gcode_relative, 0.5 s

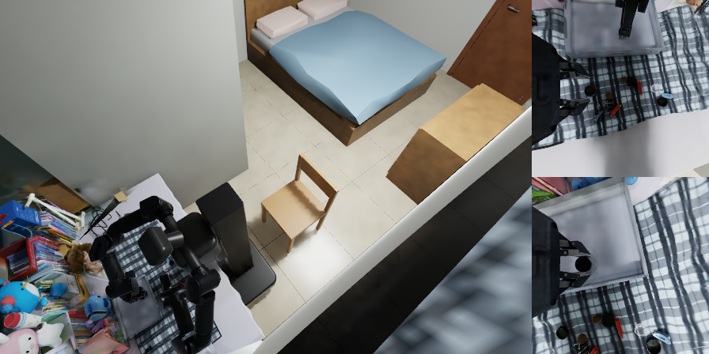R 385 -66 47, 0 0 -100, -96 29 0, 32. L 229 62 81, 9 -22 -97, -97 18 -13, 41. Camera -88 562 1846, -31 -41 -86, -80 60 0

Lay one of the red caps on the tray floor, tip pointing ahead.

T1 G91 G1 X1.2 Y0.0 Z-4.2 A-0.3 B0.2 C0.6 S21.2
T2 G91 G1 X-60.2 Y-47.5 Z-22.4 A8.9 B5.9 C-31.5 S40.0
